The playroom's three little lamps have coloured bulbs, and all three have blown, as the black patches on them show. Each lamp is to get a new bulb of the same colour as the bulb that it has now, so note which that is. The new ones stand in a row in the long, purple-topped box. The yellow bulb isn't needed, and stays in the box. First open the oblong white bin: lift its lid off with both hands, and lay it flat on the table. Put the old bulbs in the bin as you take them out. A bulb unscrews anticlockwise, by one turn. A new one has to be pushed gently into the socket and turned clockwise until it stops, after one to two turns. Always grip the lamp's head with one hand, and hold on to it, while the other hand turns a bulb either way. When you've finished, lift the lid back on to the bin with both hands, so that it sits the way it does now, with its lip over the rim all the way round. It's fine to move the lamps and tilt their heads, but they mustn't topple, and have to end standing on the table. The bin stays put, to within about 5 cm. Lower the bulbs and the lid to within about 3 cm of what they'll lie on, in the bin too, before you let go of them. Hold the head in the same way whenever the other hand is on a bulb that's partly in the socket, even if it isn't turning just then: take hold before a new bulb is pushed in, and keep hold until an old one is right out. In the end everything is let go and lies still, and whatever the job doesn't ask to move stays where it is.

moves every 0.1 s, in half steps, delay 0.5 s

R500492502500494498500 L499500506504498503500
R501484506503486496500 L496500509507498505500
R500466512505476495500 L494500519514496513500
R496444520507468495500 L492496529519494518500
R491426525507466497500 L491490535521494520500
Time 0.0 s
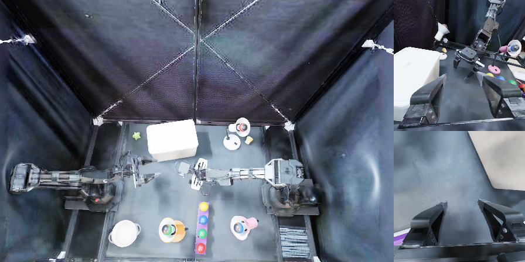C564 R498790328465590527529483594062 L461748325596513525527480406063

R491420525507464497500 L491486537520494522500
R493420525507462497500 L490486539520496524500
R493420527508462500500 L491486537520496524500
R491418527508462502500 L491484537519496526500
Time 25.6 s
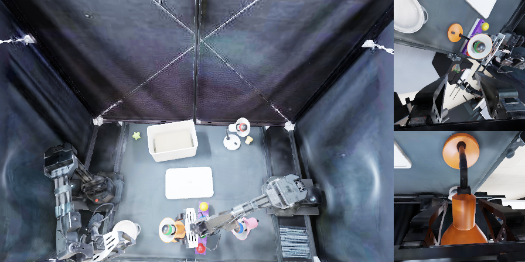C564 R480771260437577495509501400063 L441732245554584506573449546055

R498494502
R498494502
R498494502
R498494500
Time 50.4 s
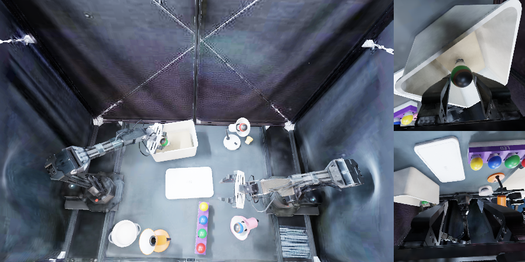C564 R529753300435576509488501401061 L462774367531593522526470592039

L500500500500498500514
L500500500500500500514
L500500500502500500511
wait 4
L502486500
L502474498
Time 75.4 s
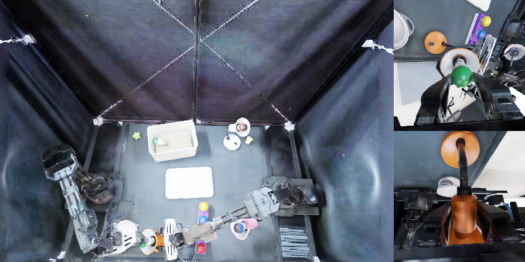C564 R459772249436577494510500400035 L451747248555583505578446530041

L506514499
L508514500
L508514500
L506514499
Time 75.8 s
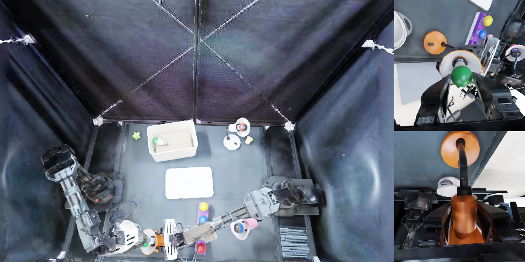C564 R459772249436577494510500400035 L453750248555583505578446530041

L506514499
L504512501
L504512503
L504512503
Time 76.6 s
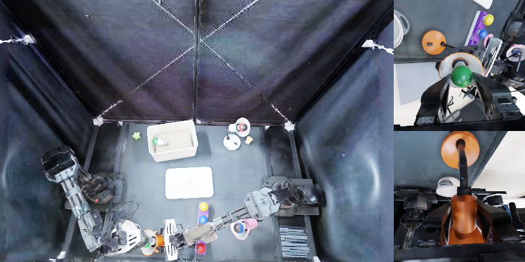C564 R459772249437577494511501401035 L454751248556583504578446531041

L504512503
L504512503
L504512503
L504512503
L504512503
L504512503
L504512503
L504512503
L504512503528538503490
L504512503554576506490
L506512503568598507490
L506512503572600508490
L506510503572600508490
L508508502572600508490
L508508502572600508490
L510506502570600507490
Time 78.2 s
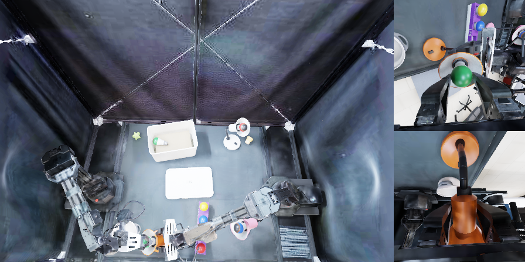C564 R459772249437577494510500400035 L454751248556583504583444493041

L510506502570600507490
L510504500570602507490
L510504500570602507490
L511504498568600505490
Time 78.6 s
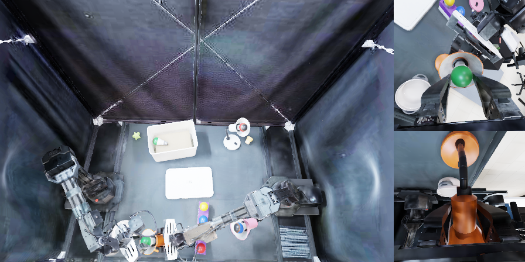C564 R459772249437577494510500400035 L454752248556583504553468422041

L509504498568600505490
L509504496570602506490
L509504496570602507490
L509504496570602507490
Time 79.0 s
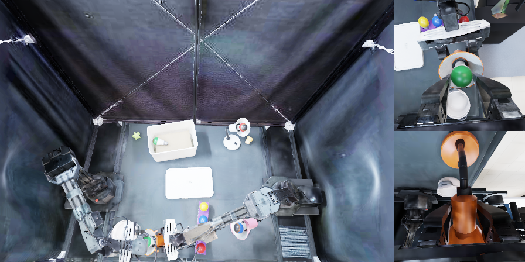C564 R459772249437577494510500401035 L454752248556583504490512401041

L507504495568602507490
L507506495568602507490
L505506495568602507490
L505506497568602507490
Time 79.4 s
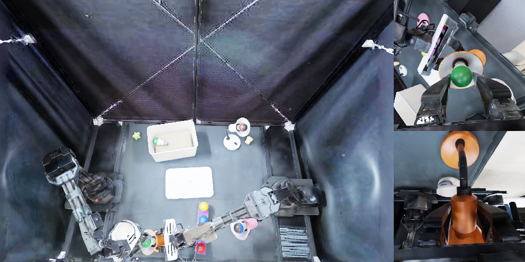C564 R459772249437577494510500401035 L454752248556583505433548444041

L503506494568602507490
L503508494568602507490
L503508496568604507490
L501508496568604507490
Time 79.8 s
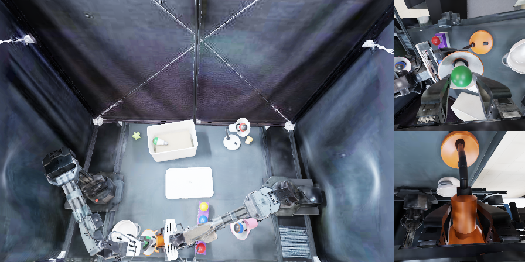C564 R459772249436577494510500401035 L454752248555583505418553522041

L500508498568602507490
L500508498569602509490
L500508498569602509490
L500508498569602509490
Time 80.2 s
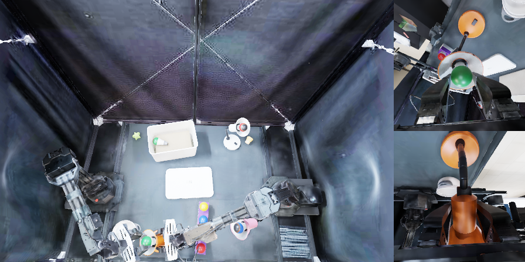C564 R459772249436577494510500401035 L454752248556583505456524586041

L500508500569602509490
L500508500569602509490
L500506502542562506514
L500506502516524503513
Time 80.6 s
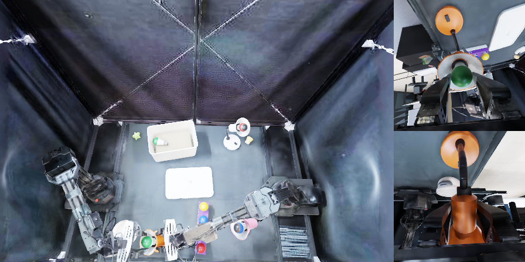C564 R459772249436577494511500401035 L454752248556583505522479595041

L500506502504504503510
R505502495 L498504500
R506502489
R506502491
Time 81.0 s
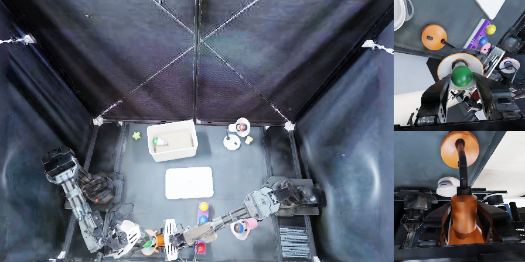C564 R459772249436577493510500401035 L455752248556583505571448548041

R506502491
R506502491
R503500493
R503502493
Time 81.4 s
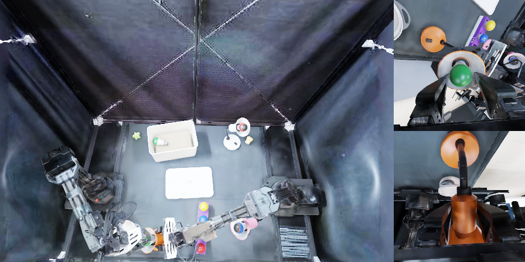C564 R458772250436577494509500400035 L455753248556583505574447541052

R503500494
R503500494
R503500494
R503500494
R503500494
R503500496
R503500496
R503500496
R503500496
R503502496
R503500496
R503500496
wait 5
L500500500472462497500
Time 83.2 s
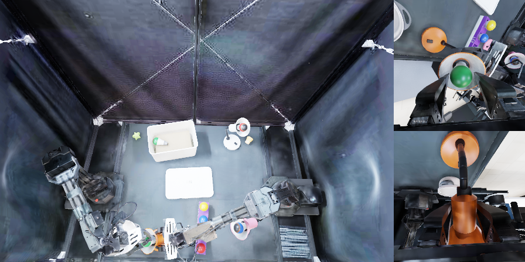C564 R459772250436577494510500400035 L455753248555583505575448541052

L502500500446422494500
L500500500432400493500
L498500500430396493500
L496502497430398493500
L497500495430398493500
L497500495430398493500
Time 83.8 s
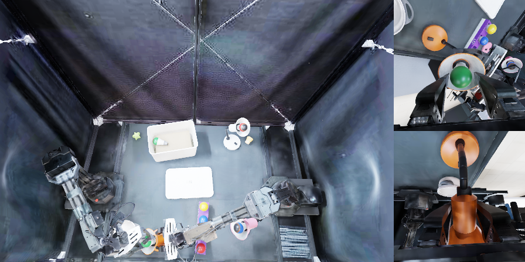C564 R459772250436577494510500400035 L455753248555583505566452557052

L499500496430396493500
L499496494429396490500
L500494492429396490500
L500494490427396490500
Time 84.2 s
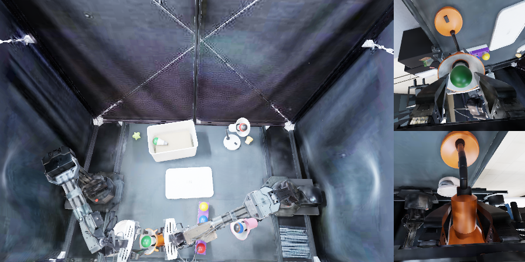C564 R459772250436577494510500400035 L455753248555583505509488599052

L500494492427396490500
L502494492427396490500
L502494492427396490500
L503492493427396490500
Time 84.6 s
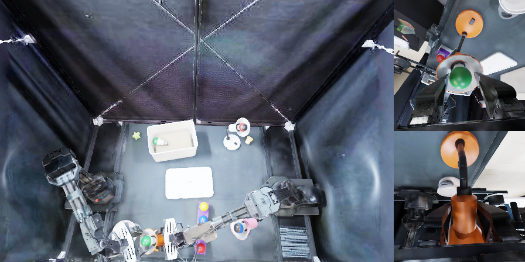C564 R459772250436577494510500400035 L455754249555583507445530578052

L503492494427396490500
L505492495427394490500
L505492497425394489500
L505492497425394487500
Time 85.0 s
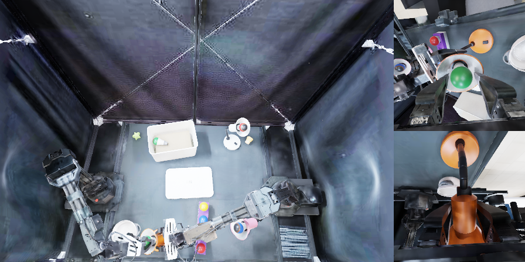C564 R459772250436577494510500400035 L455754248555583507417555507052

L505492497427394488500
L505490497427396488500
L504490501427394488500
L504490501427394488500
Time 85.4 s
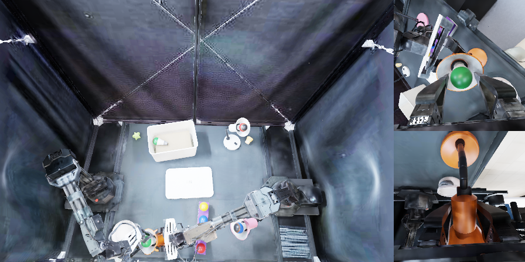C564 R459772250436577494510500400035 L455754248555583507442544432052

L504492503427396488500
L501494504429396488500
L501494504429396488500
L501496504429396488500
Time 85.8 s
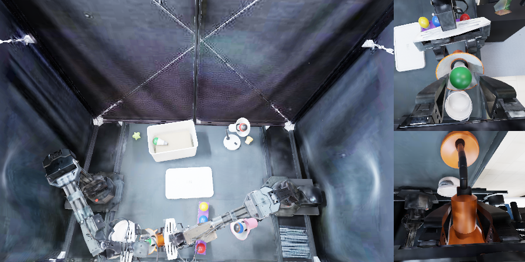C564 R459772250436577494510500400035 L455754248555583507506505400052

L501496504429398488500
L501498504456436494495
L500496502482476497495
L498498500496496499492
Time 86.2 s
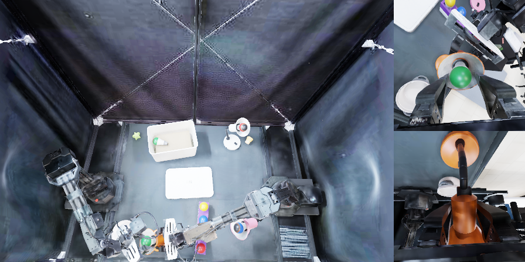C564 R459772250436577494510500400035 L455753248556583507566461435052

L500498502498498500492
L500498502498498500492
L500498500498500498492
L498498500498500498492
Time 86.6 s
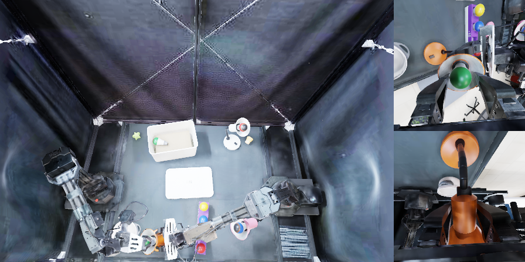C564 R459772250436577494510500400035 L455753249556583508583445493049

L500498502500500500495
L500498500500500500495
L500500498526540503506
L500500498554580506500
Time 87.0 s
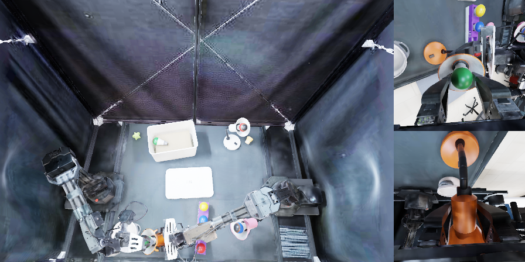C564 R459772250436577494510500400035 L455753248556583508583445495040

L500500500568598509500
L502498500569602509500
L502496498569602509500
L501496496569602509500
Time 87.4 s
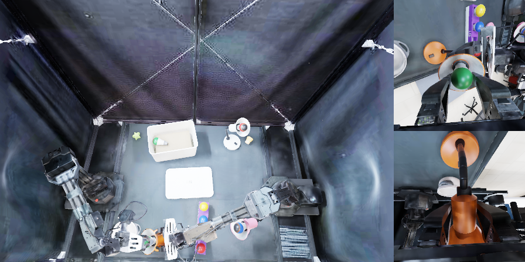C564 R459772250436577494510500400035 L455753249556583507583445490039

L501498496571602510500
L501498494571602510500
L501498494569602509500
L501496494569602509500
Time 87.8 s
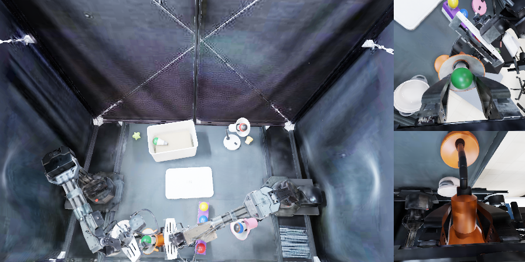C564 R459772250436577494509500400035 L455753249557582507557467425039

L501498496571602510500
L501496494569602509500
L501498494569602509500
L501498494569602509500
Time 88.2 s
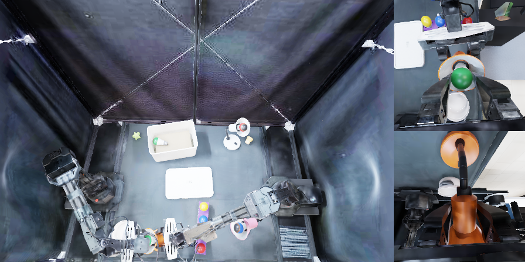C564 R459772250436577494509500400035 L455753249557582507495512401039

L501498494571604510500
L501498494571604510500
L501498494569604509500
L499498496569602509500
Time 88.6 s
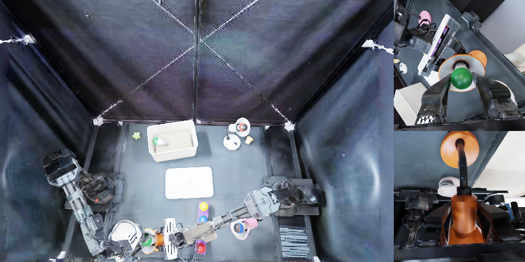C564 R459772250436577494509500400035 L455753248556582507436549441040

L498498498569602509500
L498498498569602509500
L498498498569602509500
L498496500568602509500
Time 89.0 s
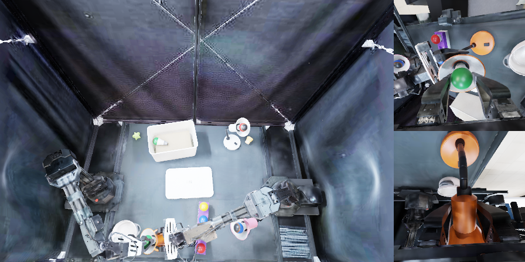C564 R459772250436577494510500400035 L455754248556583507418554520040

L498498500569602511500
L498498498569602511500
L498496500567602511500
R497498504 L498498500567602511500
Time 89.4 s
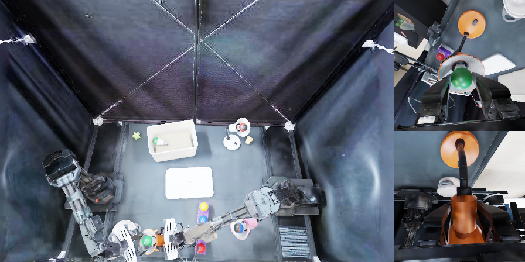C564 R459772250436577494510501401035 L455754248556583508454523586039

R497498504 L498496500568602509500
R497500504 L496498499569602509500
R497500504 L496496499542564506514
R497500504 L498496502516524503513
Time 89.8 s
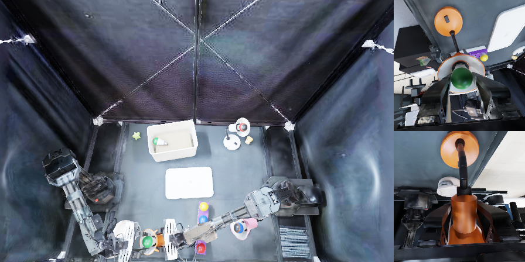C564 R459772249436577494510500401035 L455754248556582508520477595039

R497500504 L498498500502506500508
hold
hold
hold
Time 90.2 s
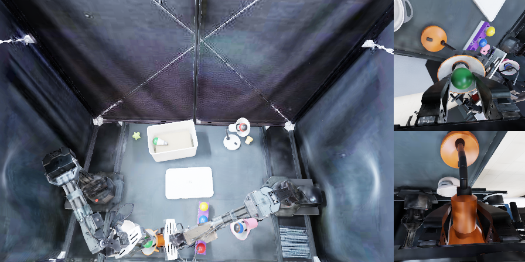C564 R459772249436577494510500401035 L455754248556582508570447548042

hold
hold
hold
hold
